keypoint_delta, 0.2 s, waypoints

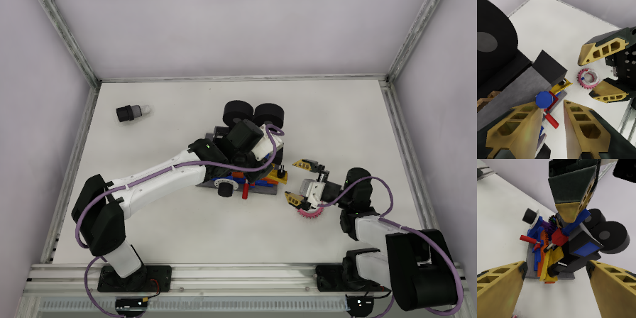R 137 828 404, -87 16 46, 27 -62 74, 79. L 54 784 436, 53 76 37, 57 1 -82, 27. Camera 966, -2 87 49, 100 2 0

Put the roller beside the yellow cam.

R500500500499503496501497503 L494482497505495508497494513
